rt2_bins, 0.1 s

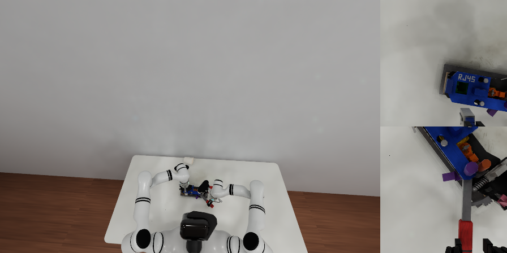R 281 -118 102, 2 1 -100, 77 -64 0, 35. L 334 69 171, -9 -1 -100, 9 -100 0, 11. Camera -51 22 1338, 66 3 -75, 4 -100 0

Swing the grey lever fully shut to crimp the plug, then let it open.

0 128 128 128 128 128 128 106 119 128 118 128 129 134 255
